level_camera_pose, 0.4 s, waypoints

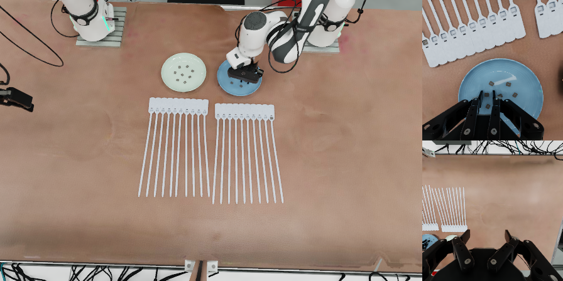R -497 614 289, 0 100 9, -100 -1 5, 89. L 165 1005 616, 3 100 -1, -95 4 32, 28. Camera 1022, 1 95 31, 100 -1 0
R376653322500600509400499505089 L541751404503600499405504532028

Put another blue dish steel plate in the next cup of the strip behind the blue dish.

L542752404503600499406504533011
